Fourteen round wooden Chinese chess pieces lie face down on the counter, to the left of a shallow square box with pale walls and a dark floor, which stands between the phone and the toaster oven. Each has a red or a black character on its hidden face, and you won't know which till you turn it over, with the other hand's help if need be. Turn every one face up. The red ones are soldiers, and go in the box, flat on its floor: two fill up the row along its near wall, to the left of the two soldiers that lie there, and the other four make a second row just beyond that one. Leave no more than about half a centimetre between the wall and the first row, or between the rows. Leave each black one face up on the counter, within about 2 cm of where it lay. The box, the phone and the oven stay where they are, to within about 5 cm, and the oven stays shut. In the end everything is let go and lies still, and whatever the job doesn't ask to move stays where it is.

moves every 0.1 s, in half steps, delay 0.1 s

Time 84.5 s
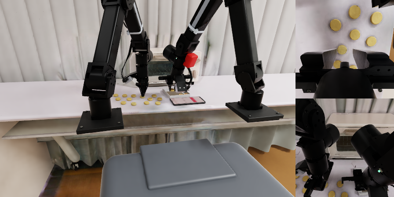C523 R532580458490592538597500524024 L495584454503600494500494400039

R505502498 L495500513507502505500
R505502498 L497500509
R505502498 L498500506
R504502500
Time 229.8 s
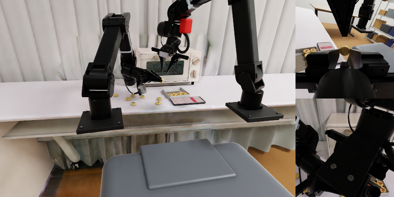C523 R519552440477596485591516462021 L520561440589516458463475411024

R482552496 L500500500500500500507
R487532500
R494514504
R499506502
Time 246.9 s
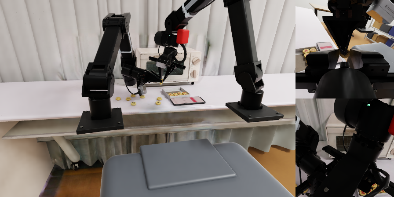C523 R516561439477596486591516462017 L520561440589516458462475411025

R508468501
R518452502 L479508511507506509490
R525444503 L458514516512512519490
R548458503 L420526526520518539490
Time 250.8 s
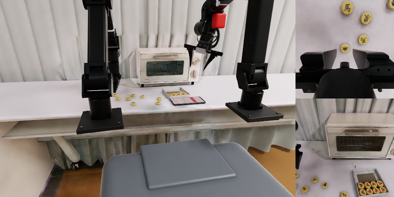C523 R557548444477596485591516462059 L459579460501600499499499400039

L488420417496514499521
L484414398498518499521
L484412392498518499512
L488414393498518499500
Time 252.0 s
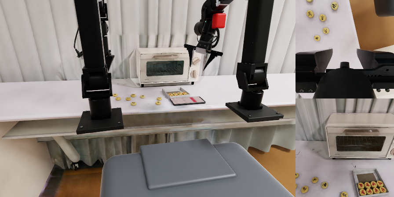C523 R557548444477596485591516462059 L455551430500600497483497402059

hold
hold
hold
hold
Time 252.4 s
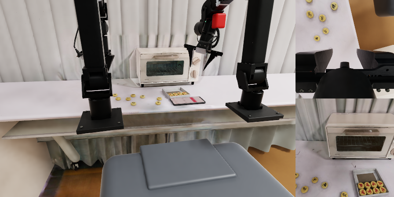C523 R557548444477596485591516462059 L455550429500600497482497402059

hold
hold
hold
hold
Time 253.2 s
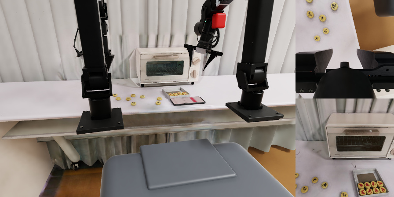C523 R557548444477596485591516462059 L455550430500600497482498402059

done
